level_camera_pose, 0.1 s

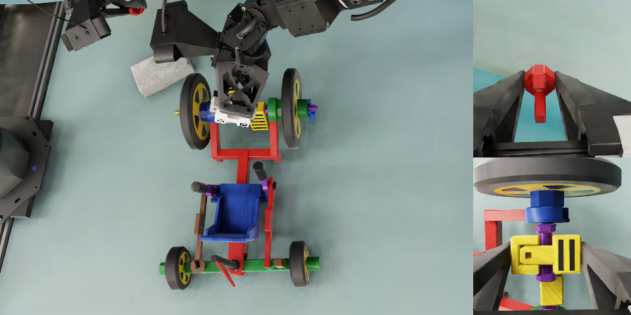R -180 598 340, -48 88 -3, 9 7 99, 50. L -367 624 579, 25 93 28, -96 28 -6, 21. Camera 707, -25 89 37, 96 27 0
R455649335452588497509507599050 L408656395525593528404528494021

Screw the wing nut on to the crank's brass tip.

R454645334451587498508507599039 L411652390539584538411544494009
